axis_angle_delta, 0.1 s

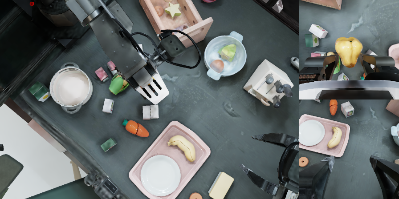R -4 -175 190, -17 69 -70, 97 26 2, 62. L -27 122 98, 12 0 -99, -17 -99 -2, 43. Camera -107 17 731, 9 9 -99, 66 -75 -1

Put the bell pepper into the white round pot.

right position: 0.0 0.1 -0.1; rotation: -0.50 0.78 -0.37 0.6; gripper: 6.3
left position: -2.8 3.5 0.6; rotation: 0.02 0.70 0.71 2.0; gripper: 0.0
